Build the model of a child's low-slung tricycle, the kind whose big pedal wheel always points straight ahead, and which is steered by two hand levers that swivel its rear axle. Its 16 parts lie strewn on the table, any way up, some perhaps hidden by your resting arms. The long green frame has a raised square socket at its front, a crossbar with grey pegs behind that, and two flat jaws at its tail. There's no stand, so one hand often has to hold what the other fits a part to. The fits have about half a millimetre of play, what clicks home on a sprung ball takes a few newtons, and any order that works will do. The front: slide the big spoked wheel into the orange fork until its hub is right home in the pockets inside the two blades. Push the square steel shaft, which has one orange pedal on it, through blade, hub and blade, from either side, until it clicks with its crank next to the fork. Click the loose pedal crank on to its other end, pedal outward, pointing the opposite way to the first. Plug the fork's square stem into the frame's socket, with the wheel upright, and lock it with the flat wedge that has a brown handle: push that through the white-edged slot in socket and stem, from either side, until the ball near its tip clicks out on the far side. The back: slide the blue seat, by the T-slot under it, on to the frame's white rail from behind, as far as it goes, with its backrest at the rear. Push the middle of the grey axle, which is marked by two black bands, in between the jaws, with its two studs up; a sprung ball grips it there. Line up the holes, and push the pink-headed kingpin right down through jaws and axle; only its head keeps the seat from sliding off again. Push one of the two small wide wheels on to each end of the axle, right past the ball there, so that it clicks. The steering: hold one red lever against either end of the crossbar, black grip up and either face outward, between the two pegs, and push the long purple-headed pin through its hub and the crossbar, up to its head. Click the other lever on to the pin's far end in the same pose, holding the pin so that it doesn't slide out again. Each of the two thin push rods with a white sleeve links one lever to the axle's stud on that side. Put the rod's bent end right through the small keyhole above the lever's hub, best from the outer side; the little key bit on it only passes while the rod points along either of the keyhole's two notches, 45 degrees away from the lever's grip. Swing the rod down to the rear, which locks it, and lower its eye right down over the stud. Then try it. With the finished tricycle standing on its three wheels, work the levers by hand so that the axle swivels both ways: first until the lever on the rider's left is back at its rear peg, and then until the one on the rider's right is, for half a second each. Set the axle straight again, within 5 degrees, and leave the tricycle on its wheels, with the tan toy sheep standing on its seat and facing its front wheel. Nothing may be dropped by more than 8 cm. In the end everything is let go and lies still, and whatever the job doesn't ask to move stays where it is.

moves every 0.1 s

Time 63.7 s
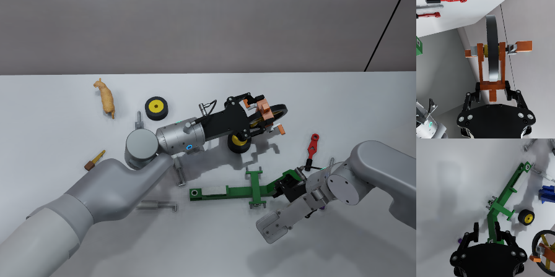C564 R540738330470594516436468570030e626668276 L531714370591513540463481591044e429684279

R490503499509486491500
R490503500509485491500e487484512
R491503501509485490500e486481512
R492503503510486489500
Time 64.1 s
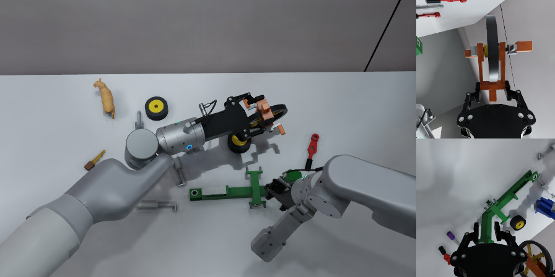C564 R537740331480595524419470551030e621663280 L531714370591513540463481591044e429684279

R491504503509486490500
R491505503509485490500
R492504504509486489500
R491505504508486489500e480484511
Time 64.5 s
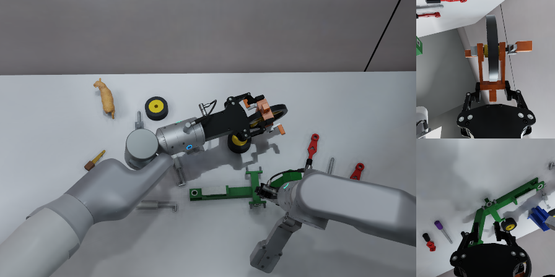C564 R535742333488594533407477530030e615660284 L531714370591513540463481591044e429684279

R490505507509485490500e478483511
R493505512509486489500
R493506511508488490500
R494504507505492494500
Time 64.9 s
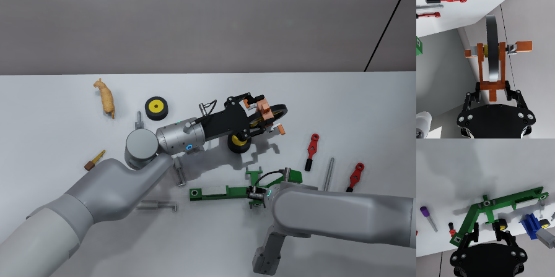C564 R532744336493591541401488510030e608656287 L531714370591513540463481591044e429684279

R495504505504494495500
R495503507505493495500e486490505
R494503506504493495500e485489505
R497502507504494494500
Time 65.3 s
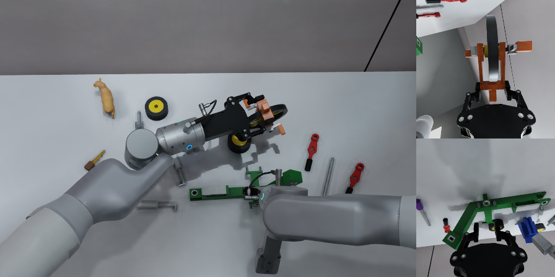C564 R531745339496589546400495501030e604653289 L531714370591513540463481591044e429684279

R497501505503496496500
R496501504503496497500
R496502506504494496500
R496502503502496497500
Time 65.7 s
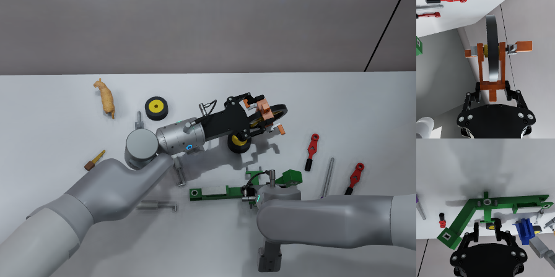C564 R530746340497587549400500495030e601653290 L531714370591513540463481591044e429684279

R497500501
R498499501
R498499501
R498499500
hold
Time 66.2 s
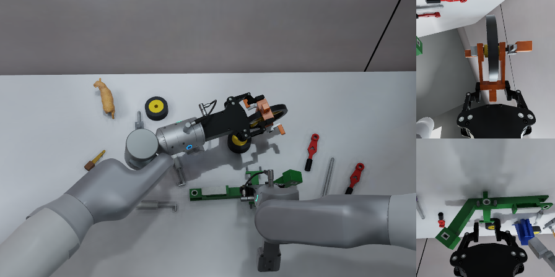C564 R529746341497587549400500494030e600653290 L531714370591513540463481591044e429684279

hold
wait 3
R499508505
R499515509
R499521510500500500500
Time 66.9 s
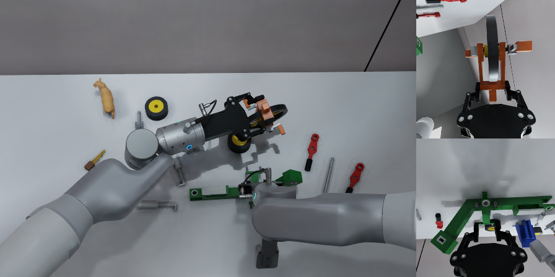C564 R529749343497587550400500494030e599654291 L531714370591513540463481591044e429684279

R499522511
R500517508
R501511505
R500506502500500500477
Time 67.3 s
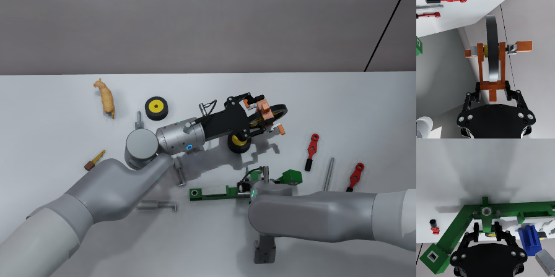C564 R529754346497586550400500494030e597658291 L531714370591513540463481591044e429684279

R500505501500500500477
R500503500500500501478
R500503500500500501485
R501503499500500500485
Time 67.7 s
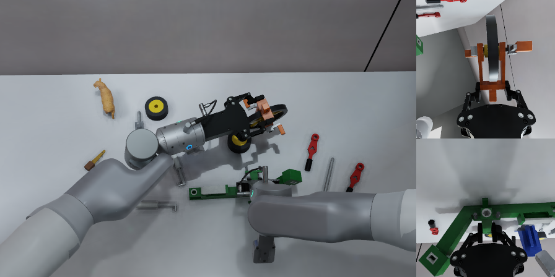C564 R528755347497586551400500494016e596658292 L531714370591513540463481591044e429684279

R501503499500500500485
R501503499
R501498499
R501494499
R501486499
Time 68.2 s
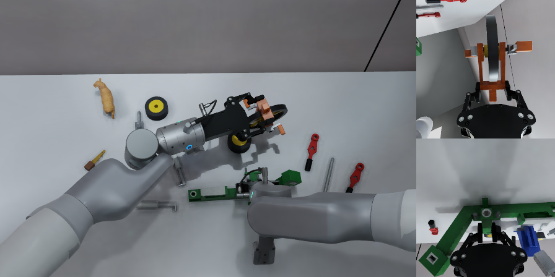C564 R528754346497586550400500493016e596657291 L531714370591513540463481591044e429684279

R502478502
R502479503
R501485502
R502492502
